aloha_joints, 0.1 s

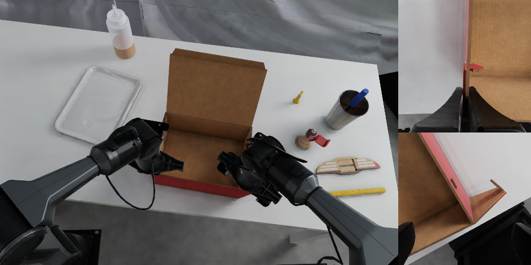R joints 35 93 -62 -2 65 78, 209 -102 129, 4 -2 -100, -52 -86 0, 93. L joints -38 90 -58 -1 62 -34, 223 131 94, 4 0 -100, -2 -100 0, 5. Camera -2 14 851, 42 2 -91, 14 -99 5
[-0.664, 1.571, -1.008, -0.023, 1.074, -0.599, 0.05, 0.617, 1.615, -1.085, -0.037, 1.139, 1.357, 0.93]

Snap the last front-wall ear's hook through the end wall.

[-0.664, 1.571, -1.008, -0.023, 1.074, -0.599, 0.00, 0.621, 1.634, -1.079, -0.043, 1.121, 1.392, 0.94]
